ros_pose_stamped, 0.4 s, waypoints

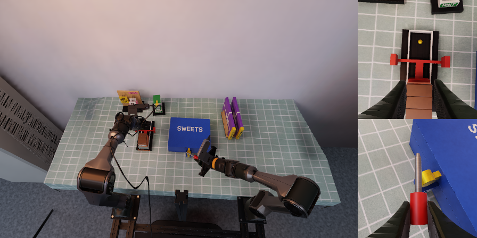R 203 -45 115, 42 55 -72, 88 -44 18, 16. L 353 248 169, 42 -3 -91, 3 -100 5, 25. Camera -126 20 1053, 50 3 -86, 2 -100 -2
right_pose: {position: {x: 0.2026, y: -0.0455, z: 0.1151}, orientation: {x: -0.772, y: -0.517, z: -0.351, w: 0.120}}
right_gripper: {position: 0.0157}
left_pose: {position: {x: 0.3534, y: 0.2476, z: 0.1693}, orientation: {x: 0.976, y: 0.022, z: 0.215, w: 0.018}}
left_gripper: {position: 0.0255}

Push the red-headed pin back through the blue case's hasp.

right_pose: {position: {x: 0.2210, y: -0.0963, z: 0.0858}, orientation: {x: -0.668, y: -0.605, z: -0.431, w: 0.044}}
right_gripper: {position: 0.0109}
left_pose: {position: {x: 0.3536, y: 0.2476, z: 0.1691}, orientation: {x: 0.976, y: 0.022, z: 0.215, w: 0.018}}
left_gripper: {position: 0.0264}
